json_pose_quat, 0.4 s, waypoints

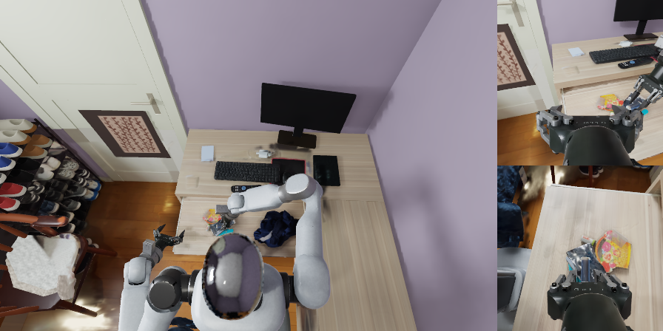R 367 138 49, -4 35 -93, 99 11 0, 34. L 305 346 202, 80 -20 -57, -25 -97 -2, 102. Camera -100 -45 1422, 53 3 -85, 2 -100 -2
{"right": {"position": [0.367, 0.138, 0.049], "rotation": [0.134, -0.656, -0.733, -0.120], "gripper": 0.034}, "left": {"position": [0.305, 0.346, 0.202], "rotation": [0.050, 0.878, -0.117, 0.461], "gripper": 0.102}}

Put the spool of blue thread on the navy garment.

{"right": {"position": [0.367, 0.139, 0.045], "rotation": [0.134, -0.659, -0.731, -0.121], "gripper": 0.000}}
